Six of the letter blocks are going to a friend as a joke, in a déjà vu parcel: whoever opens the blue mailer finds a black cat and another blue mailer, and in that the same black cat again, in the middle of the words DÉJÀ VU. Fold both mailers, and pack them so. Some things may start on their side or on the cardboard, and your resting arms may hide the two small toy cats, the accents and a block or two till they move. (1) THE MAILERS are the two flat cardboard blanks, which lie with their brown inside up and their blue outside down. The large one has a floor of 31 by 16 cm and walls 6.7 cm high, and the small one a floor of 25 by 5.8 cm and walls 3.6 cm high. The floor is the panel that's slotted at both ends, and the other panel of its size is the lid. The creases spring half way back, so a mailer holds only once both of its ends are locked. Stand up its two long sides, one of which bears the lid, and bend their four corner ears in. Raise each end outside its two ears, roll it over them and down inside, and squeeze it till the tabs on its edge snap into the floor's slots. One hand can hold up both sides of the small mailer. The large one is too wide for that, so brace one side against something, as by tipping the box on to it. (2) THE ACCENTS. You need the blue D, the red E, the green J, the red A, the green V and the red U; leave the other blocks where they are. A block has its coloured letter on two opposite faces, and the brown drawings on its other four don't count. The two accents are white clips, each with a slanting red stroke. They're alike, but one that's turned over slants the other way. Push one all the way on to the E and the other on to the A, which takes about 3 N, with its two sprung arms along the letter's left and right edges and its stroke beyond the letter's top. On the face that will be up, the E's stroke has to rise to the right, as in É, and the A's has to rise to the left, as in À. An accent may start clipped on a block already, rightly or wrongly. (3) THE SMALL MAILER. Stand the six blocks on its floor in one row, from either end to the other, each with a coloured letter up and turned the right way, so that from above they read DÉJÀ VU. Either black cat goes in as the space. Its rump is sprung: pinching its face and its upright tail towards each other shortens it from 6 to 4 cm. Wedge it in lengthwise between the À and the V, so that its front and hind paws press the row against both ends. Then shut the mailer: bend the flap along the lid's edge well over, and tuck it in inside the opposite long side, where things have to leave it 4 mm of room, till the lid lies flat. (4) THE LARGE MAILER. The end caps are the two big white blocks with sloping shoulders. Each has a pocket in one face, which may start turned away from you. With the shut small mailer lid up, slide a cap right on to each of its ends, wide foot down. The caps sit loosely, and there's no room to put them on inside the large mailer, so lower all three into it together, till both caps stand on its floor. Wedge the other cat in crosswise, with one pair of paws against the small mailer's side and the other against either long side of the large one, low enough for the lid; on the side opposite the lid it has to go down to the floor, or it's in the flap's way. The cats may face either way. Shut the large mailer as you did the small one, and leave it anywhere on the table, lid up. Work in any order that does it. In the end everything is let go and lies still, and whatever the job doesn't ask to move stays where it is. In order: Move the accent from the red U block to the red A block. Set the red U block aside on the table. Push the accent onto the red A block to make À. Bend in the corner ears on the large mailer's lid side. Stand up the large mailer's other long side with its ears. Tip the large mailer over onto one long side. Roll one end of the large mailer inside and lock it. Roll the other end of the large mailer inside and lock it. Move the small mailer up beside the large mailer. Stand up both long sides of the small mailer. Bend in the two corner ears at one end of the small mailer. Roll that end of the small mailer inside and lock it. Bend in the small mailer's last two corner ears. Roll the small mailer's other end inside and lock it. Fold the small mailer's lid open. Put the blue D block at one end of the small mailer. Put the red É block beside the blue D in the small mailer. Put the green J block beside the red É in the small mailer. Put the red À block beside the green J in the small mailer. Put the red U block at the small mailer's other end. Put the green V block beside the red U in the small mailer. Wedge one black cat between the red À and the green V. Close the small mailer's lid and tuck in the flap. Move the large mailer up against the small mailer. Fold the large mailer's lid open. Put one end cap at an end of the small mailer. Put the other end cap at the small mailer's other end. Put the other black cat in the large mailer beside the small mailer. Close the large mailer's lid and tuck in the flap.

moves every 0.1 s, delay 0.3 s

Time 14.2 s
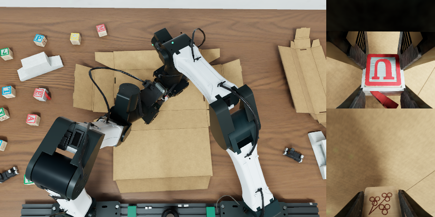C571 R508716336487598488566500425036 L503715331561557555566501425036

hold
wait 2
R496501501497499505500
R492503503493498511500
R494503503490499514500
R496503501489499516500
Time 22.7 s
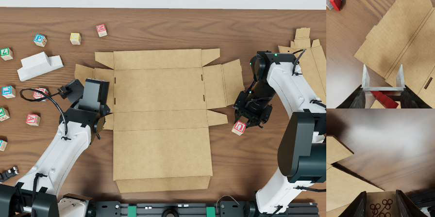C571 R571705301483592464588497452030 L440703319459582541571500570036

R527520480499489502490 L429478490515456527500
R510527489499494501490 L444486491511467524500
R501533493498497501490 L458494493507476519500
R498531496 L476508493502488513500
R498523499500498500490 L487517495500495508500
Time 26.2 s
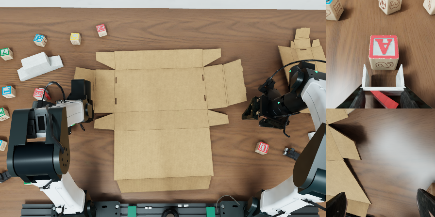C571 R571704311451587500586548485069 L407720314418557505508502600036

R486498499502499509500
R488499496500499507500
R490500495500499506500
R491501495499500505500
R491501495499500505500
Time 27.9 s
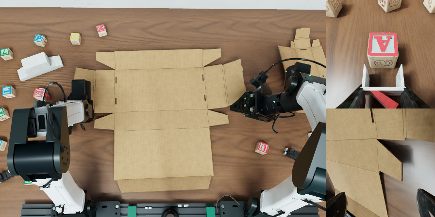C571 R564702316437577509577564495069 L407721315418557507508499600036

L490495497
L493498495
L496501495499500500500
L498501495499500500517
L498500495499500500517
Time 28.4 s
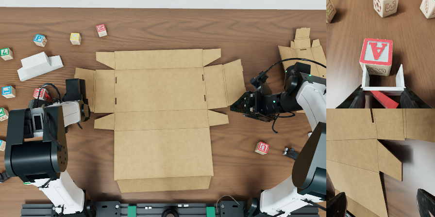C571 R564702316437577509577564495069 L404721316418557508509499600036

L498500495499500500510
L498500495
L499500495
L499499495
L498480504503500501500
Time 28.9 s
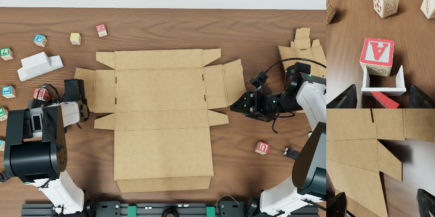C571 R564702316437577509577564495069 L404721316418557507508499600052

L497459513508500502500
L498450514506502501540
L498449514504505499540
L501472505492514494520
L504493497482523489500
L506502499478535484500
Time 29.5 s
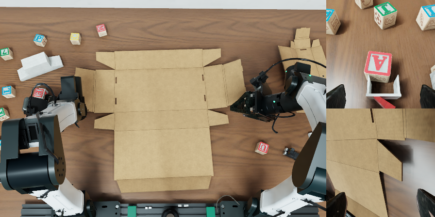C571 R564702316437577509577564495069 L403711317418557510510498599091

L508506502476544481500
L505496516479552480500
L504489525481558481500
L504492526480561481500
L505493527480563480500
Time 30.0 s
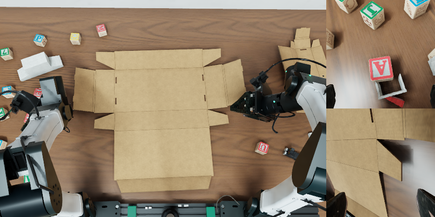C571 R564702316437577509577563495069 L402709315436574520544514588093

L504495524480563481500
L502499520479562482500
L503501512481555483500
L503500506483549485500
L505499501487534488500
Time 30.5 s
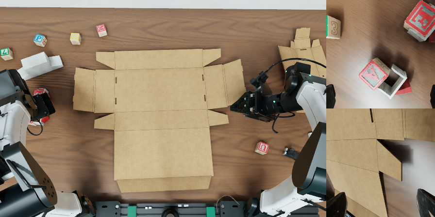C571 R564702316437577509577563495069 L400709316473594521589517542093

L504498498489521490500
L502497502495511494500
L500497507500505497500
L500496507502502498500
L501496507
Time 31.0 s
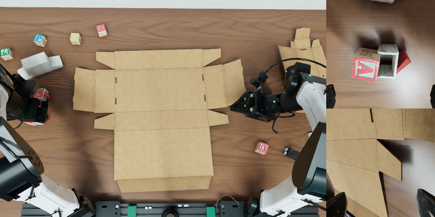C571 R564702316437577509577563495069 L401710313498600500600502493093

L501496507
L501496507
L501498506
L501500503
hold
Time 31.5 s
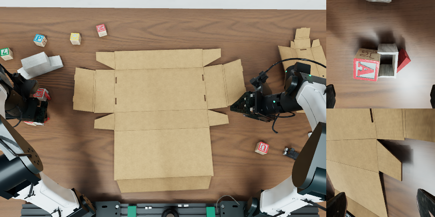C571 R564702316437577509577563495069 L400709314498600501600502491093

hold
hold
hold
hold
hold
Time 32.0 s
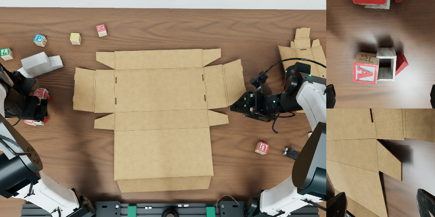C571 R564702316437577509577563495069 L401709314500600502600500491093

L506508496498510499500
L512517491496519498500
L512523491496515498500
L510528490496507498500
L507527494497502499500
L506526495
L502519499499500500500
L499513503501500501500
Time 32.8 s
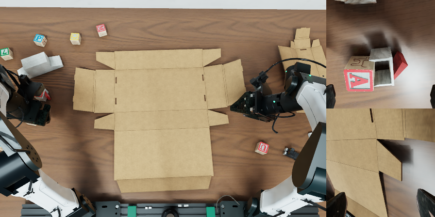C571 R564702316437577509577563495069 L402715313501600500598499480093

L499510502
L501509501
L503508499
L503506499
L503505499
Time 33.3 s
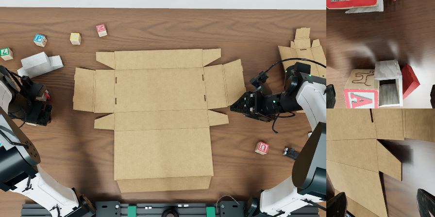C571 R564702316437577509577563495069 L400719315500600501598500480093

L503504499
L503504499
L503504499
L503504497
L503504496
L503503497
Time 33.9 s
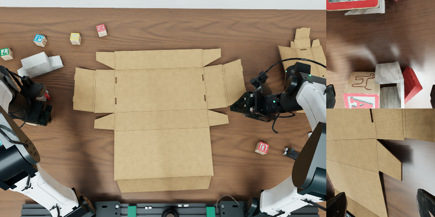C571 R564702316437577509577563495069 L400720315500600502598500480093

L502502499
hold
hold
hold
L500500500500500500484
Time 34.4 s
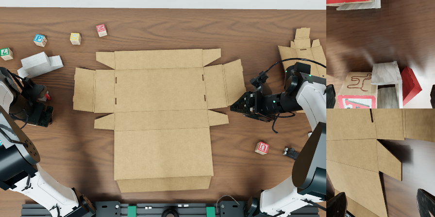C571 R564702316437577509577563495069 L401721314501600501598500480093

L500500500500500501484
L500500500500500500480
L500500500500500500487
L500499500500500500494
hold
hold
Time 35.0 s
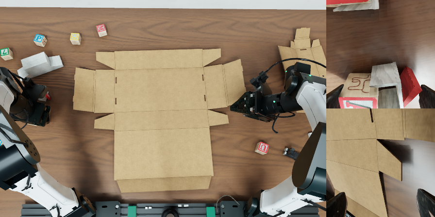C571 R564702316437577509577563495069 L401721314501600501598500480068

hold
L500499500500500500477
L499499500500500500477
L499499500500500500489
L499499500500500501495
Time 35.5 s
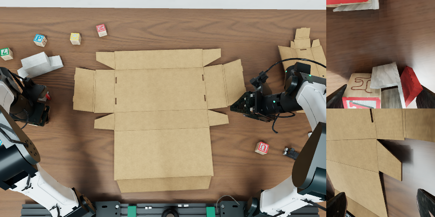C571 R564702316437577509577563495069 L401721314501600501598500480053

hold
hold
L500499500500500500506
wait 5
L499499500500500501514
L499499501500500501507
L499500500500500500523
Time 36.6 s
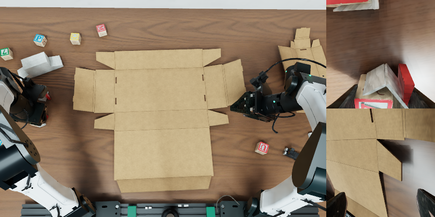C571 R564702316437577509577563495069 L401721314501600501598500480047

L500500500500500500519
L500499501500500500511
hold
hold
hold
